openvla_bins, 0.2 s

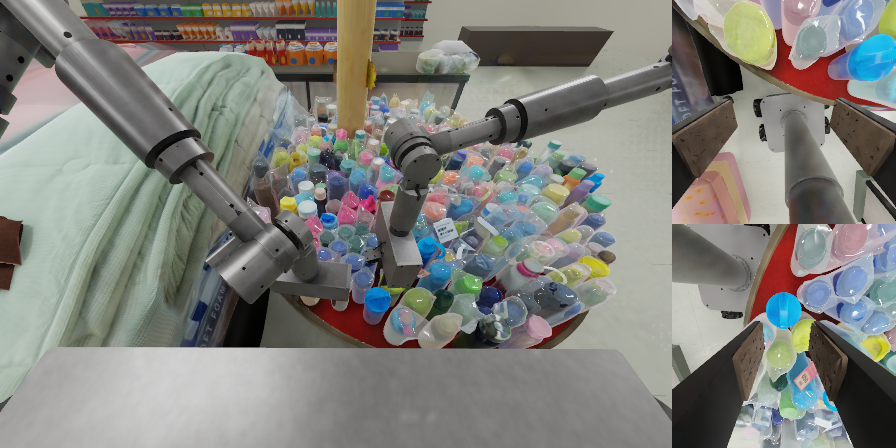R 114 115 536, -1 66 76, -6 -75 65, 35. L -46 166 522, 1 54 84, 99 10 -8, 78. Base. Head 0 49. Camera 751, 0 -66 -75

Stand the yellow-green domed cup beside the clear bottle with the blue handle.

done
